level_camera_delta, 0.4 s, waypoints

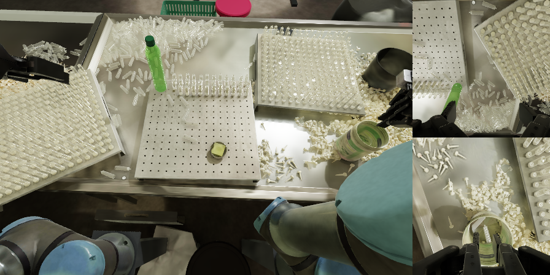R 552 521 308, -4 100 0, 36 1 93, 21. L -347 336 304, 3 88 48, -100 2 4, 88. Camera 747, 1 90 43, 100 -1 0

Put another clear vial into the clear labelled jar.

R349520520506492528509
